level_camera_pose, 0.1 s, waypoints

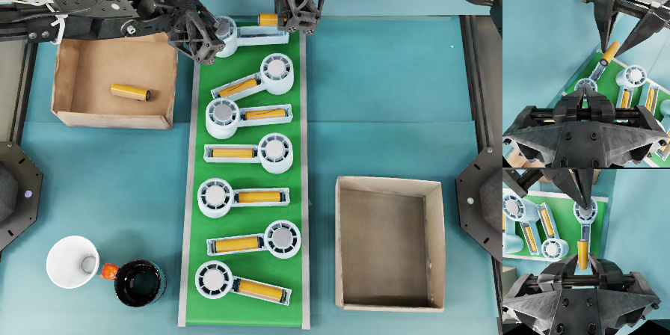R 47 669 464, -30 95 -5, -8 3 100, 20. L -70 684 459, 56 72 40, 59 -1 -81, 0. Camera 781, -1 96 27, 100 1 0
R512667366470595495492503600020 L483671365556572540559499419000

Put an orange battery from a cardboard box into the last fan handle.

R508665367468595496493502600000 L482673365555574539559499419000
